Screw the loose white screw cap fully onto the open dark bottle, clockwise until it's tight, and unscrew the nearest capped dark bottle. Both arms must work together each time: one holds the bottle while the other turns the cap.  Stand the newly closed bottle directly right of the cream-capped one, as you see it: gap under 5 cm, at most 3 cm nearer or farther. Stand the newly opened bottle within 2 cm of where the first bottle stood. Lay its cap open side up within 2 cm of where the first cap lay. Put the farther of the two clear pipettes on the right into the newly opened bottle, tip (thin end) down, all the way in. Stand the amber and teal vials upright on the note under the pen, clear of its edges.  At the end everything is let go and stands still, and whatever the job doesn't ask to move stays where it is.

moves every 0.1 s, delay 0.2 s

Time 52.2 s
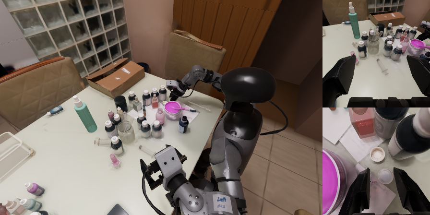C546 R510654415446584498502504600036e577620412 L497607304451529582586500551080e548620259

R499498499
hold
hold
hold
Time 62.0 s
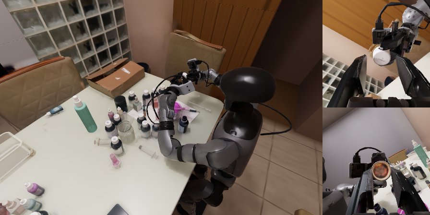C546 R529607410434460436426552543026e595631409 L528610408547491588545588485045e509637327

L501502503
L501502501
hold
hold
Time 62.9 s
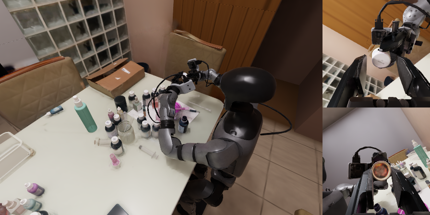C546 R529607410434460436426552543026e595631409 L528611409547491588545588485045e509636328

L500499500500500500460
L501499500500500500460
L501499500500500500470
L501499500500500500475
L500499500500500500475
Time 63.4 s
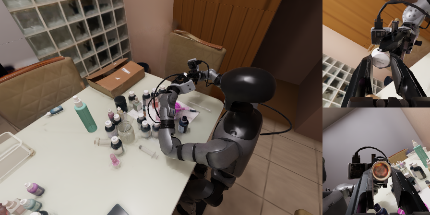C546 R529606410434460436426552543026e595631409 L529611409547492588545588485026e509636328

L500499500500500500475
R500500500500500499534 L500499499
R500500500500500499534 L500500499
R500500500500500500529 L501500500
R500499500500500500509 L500500500
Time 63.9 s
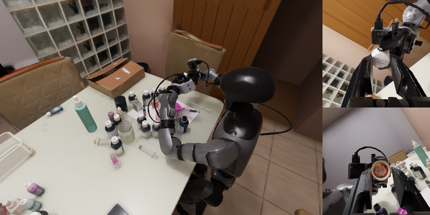C546 R529607410434460436427552543051e595631409 L529611409547492588545588485026e509636328

hold
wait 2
R506502506
R511504513
R513516507505503499500 L497502493498500500490
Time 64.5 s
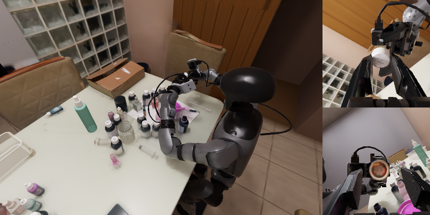C546 R529606410435460436426552543059e596631409 L529611409547491588545588485026e509636327

R510527497511507497500 L495503487496500500490
R509532484516509497500 L497505486490499501490
R507530478518510498500 L501506489485498502490
R504521481515507499500 L502506493486499502490
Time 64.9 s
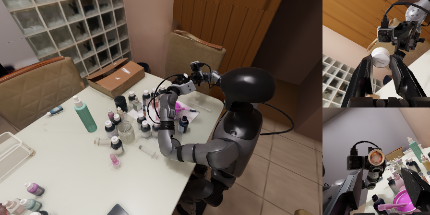C546 R533615410429467437431552550059e601632407 L528611406547496588544588481026e508636326

R503520480515508500500 L503506494485498502490
R504525479516510498500 L503508494483498503490
R504522482513508498500 L502507494485498502490
R504519481515508500500 L501510493484497502490
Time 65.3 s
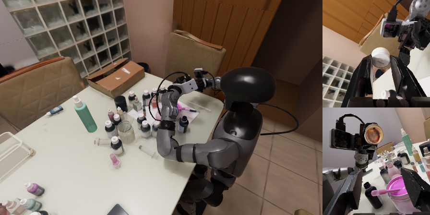C546 R535622403423478440437546563059e609635403 L529612403546510588542585468026e506632324

R504524479517510499500 L501511492481496503490
R504521482513509499500 L499508494485496503490
R503518480515508500500e515510479 L499510493484496502490
R504522478517510499500 L497511491482495502490
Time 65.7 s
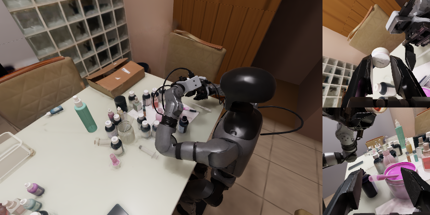C546 R537632394416491446447536577059e617638396 L532613400543531585538579452026e504625325

R505520482513508499500 L497508492486495502490
R503518479513507496500 L495509492485494502490
R503521474512509493500 L495510490483494502490
R504521474510508493500 L494507492485494502490
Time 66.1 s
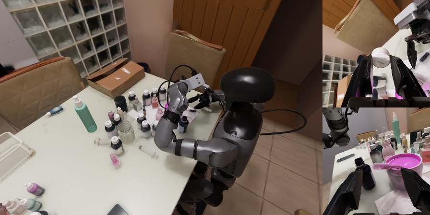C546 R538637388411500454455525586059e622640388 L533615397539545580538571441026e503619326

R501519472512508496500 L493510490484493501490
R499520469514508497500 L493510487482492502490
R499521464515508498500 L492510484479490503490
R498519464515507499500 L491511483478489503490
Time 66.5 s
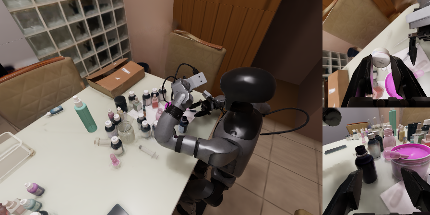C546 R538644379407512465467516593059e626640382 L533617393534561572538561430026e504611327

R499511476510504500500 L489513482478488502490
R500505485505501500500 L488512482478487502490
R501501493 L488511481478487502490
R501500494 L488511481478487503490
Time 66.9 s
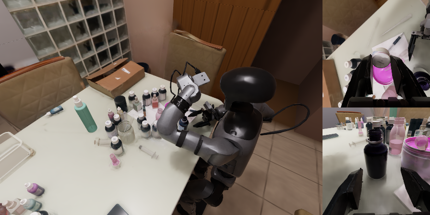C546 R537649370405517472472503596059e627642375 L533619386523579557542544421026e506602328

R501500495 L489512481479487502490
R501500495e502496503 L489511480479487502490
R502501496e502495504 L489511479479486502490
R501500497 L489510479479486503490e514476497
